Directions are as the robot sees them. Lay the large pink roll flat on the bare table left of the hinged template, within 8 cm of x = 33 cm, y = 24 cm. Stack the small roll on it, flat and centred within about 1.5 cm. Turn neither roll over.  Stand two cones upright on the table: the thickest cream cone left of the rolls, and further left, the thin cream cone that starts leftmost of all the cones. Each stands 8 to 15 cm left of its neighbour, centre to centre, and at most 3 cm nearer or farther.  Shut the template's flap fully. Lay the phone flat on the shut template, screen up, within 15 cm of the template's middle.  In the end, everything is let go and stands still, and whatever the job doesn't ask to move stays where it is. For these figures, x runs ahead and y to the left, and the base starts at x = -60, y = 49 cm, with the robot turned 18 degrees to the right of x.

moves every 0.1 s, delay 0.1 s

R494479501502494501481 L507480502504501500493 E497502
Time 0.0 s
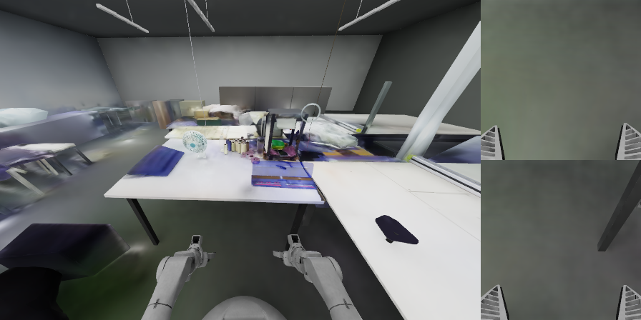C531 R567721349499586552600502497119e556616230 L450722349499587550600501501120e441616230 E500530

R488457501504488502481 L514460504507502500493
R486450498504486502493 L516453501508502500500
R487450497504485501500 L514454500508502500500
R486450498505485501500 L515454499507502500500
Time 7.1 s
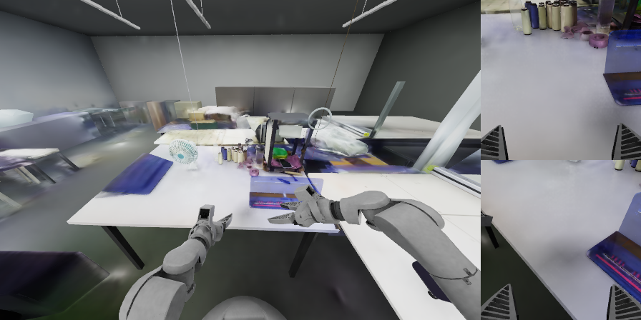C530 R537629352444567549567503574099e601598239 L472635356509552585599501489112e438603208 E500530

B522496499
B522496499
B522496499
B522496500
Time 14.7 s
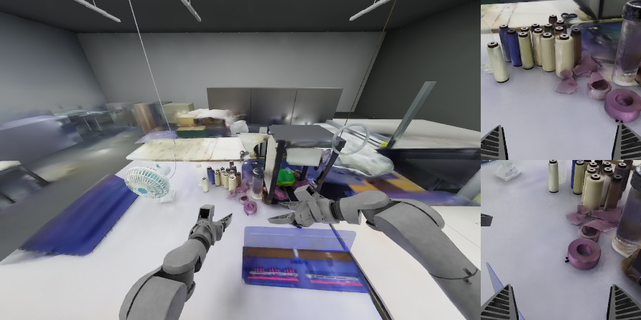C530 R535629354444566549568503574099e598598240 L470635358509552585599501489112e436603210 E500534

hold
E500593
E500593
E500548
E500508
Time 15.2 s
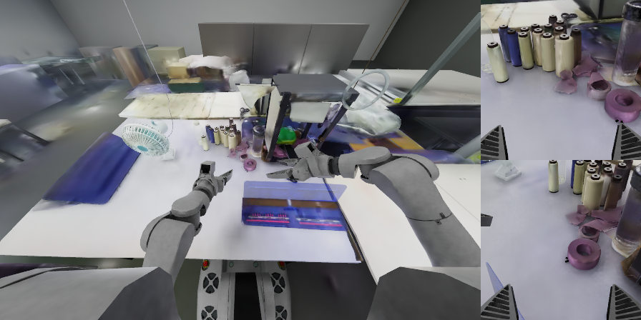C547 R541625354443566549567503574099e604594240 L475631357508552585599501489112e442599209 E500547

hold
hold
R501505497500499499500
R503510493499498498500
R504512492498499498500
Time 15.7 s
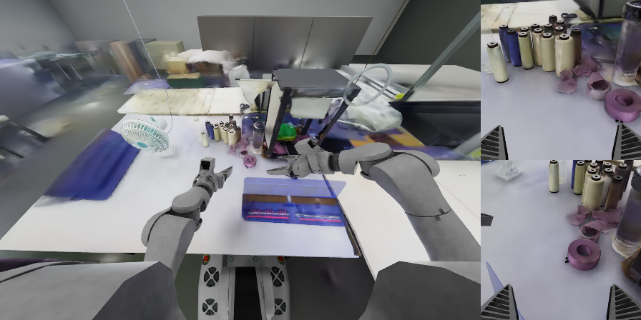C549 R540627350443567548566502575099e604595237 L474633354508552585599501490112e441600206 E500548

R505513492498499498500
R505514491498498498500
R504513491498498498500
R504513492499499498500
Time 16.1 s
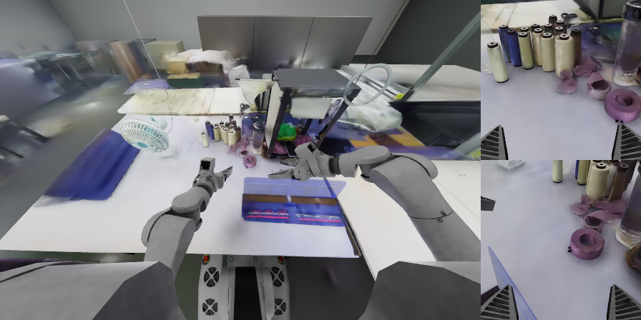C549 R542631348444569546565502576099e606593235 L474633354508552585599501490112e441600206 E500548

R504514491498499498500
R503514492498498498500e509492496
R502515494498498498500e509493500
R501517495496498498500
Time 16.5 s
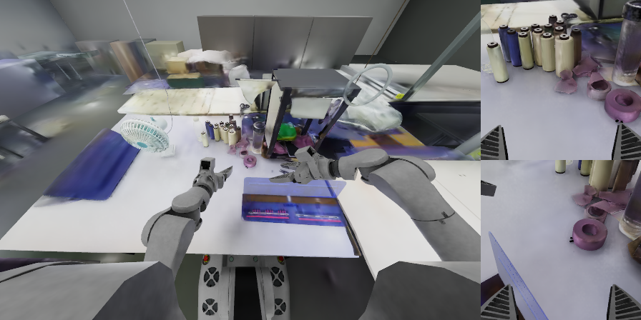C549 R544636346445572544563501577099e608592234 L474633354508552585599501490112e441600206 E500548

R499514496496499499500
R500512499497499499500
R499514498497498499500
R500512499497498499500
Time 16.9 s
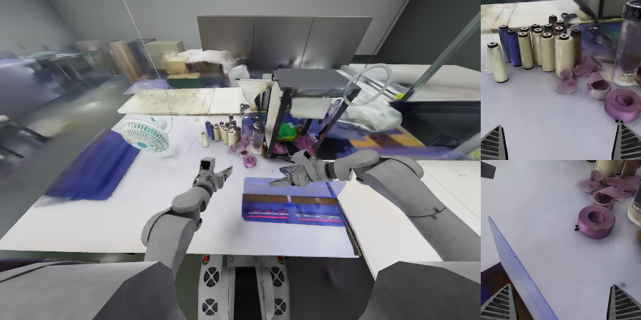C549 R543642344446575538562505578099e610591235 L474633354508552585599501490112e441600206 E500548

R500508495
R499505490
R499505489499500500500
R499503488e504496492
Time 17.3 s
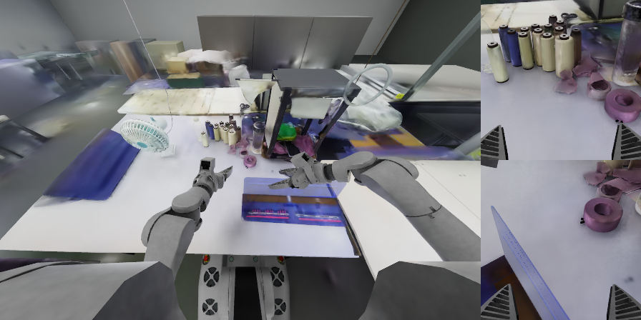C549 R543645342445575536561506579099e610590234 L474633354508552585599501490112e441600206 E500548

R500500486e505494489
R499501484
R498502484
R498501483
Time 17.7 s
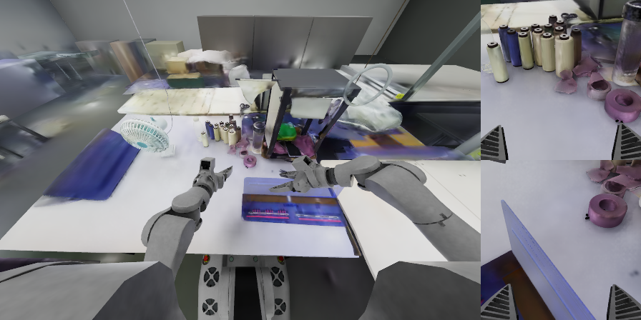C549 R543644337446576537561505579099e611589230 L474633354508552585599501490112e441600206 E500548

R498501485
R498505485
R499507486502501501500
R500509485503501501500
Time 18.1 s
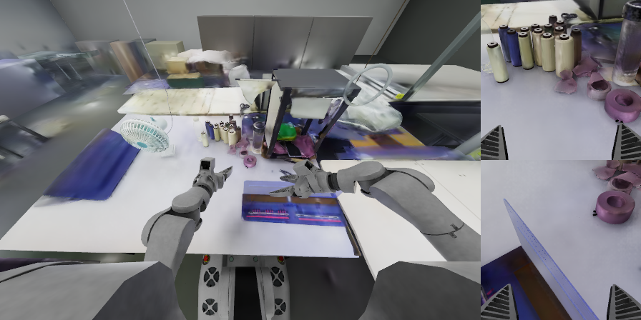C549 R543645333446575538562504579099e611588223 L474633354508552585599501490112e441600206 E500548

R499508487
R499509489501501501500
R501509491503502501500
R500511487503502502500
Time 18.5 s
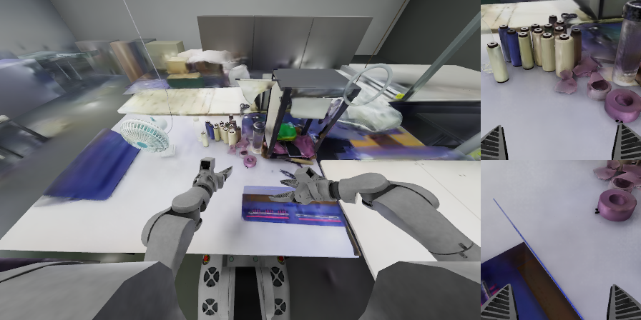C549 R543648329445572542563503578099e609586214 L474633354508552585599501490112e441600206 E500548

R500509489
R501511489502501501500
R502511490504502501500
R501513487504503502500
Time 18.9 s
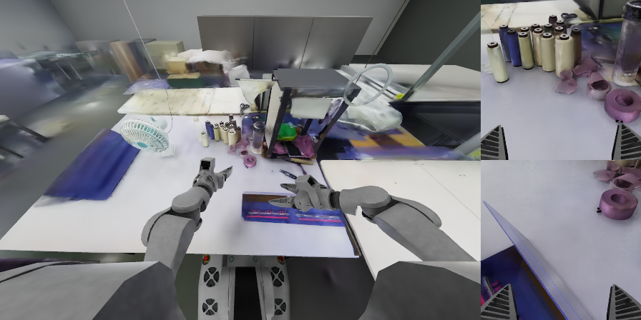C549 R543651326444569546564500577099e606584205 L474633354508552585599501490112e441600206 E500548

R501510490502503502500
R500511489502502502500
R500512489504502501500
R500514486504502502500
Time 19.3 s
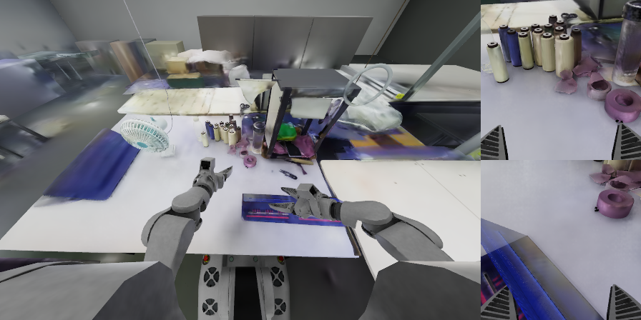C549 R543654323444565552566497575099e602582196 L474633354508552585599501490112e441600206 E500548

R500511489502502501500
R500511489502501500500
R499511489503500500500
R499513487503500500500
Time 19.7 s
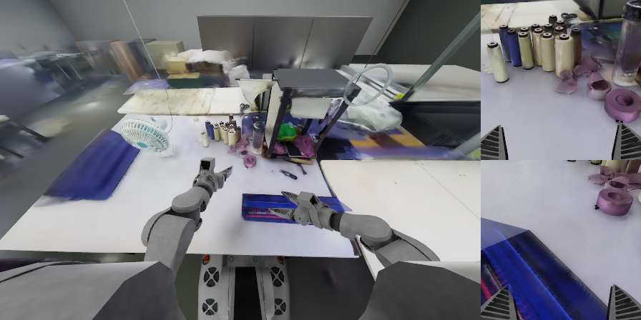C549 R543658320444562556567494574099e599579190 L474633354508552585599501490112e441600206 E500548

R499510490
R499509488501500500500
R499509487502500500500
R499510485
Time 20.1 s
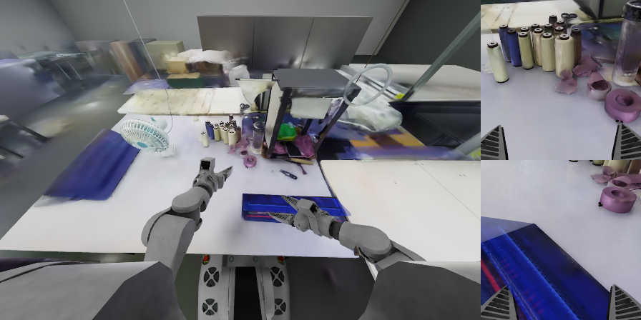C549 R543661316445560558567491573099e597577187 L474633354508552585599501490112e441600206 E500548

R499508488501500500500
R499505487
R498504484
R499504482
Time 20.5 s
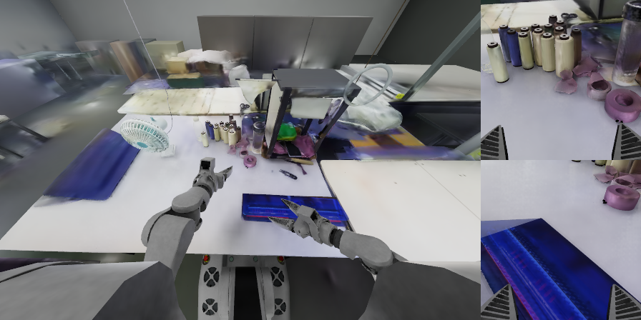C549 R543663312445559559567490573099e596575184 L474633354508552585599501490112e441600206 E500548

R499503487
R501485494499501500500
R503466500499502500500
R507463516498506502500
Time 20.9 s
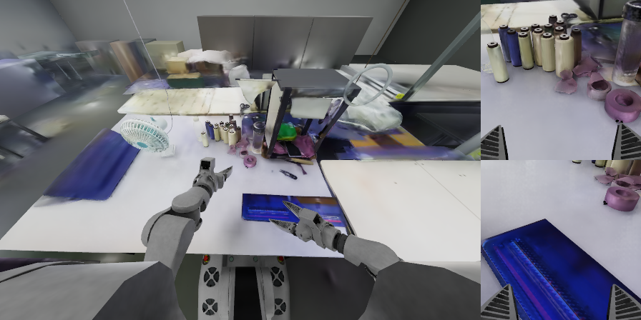C549 R544656311446559560568490572099e596573182 L474633354508552585599501490112e441600206 E500548

R512469531497509503500
R515469541497511503500
R515467545498511503500
R516466546498510502500
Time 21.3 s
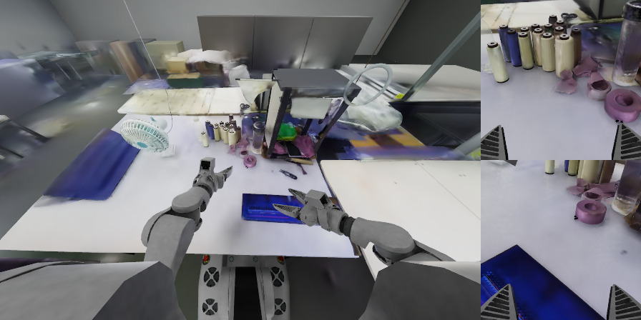C549 R549644325452560564579497562099e595578187 L474633354508552585599501490112e441600206 E500548

R516465547498510502500
R516464548499511502500
R517464548499511502500
R510476530500506501500
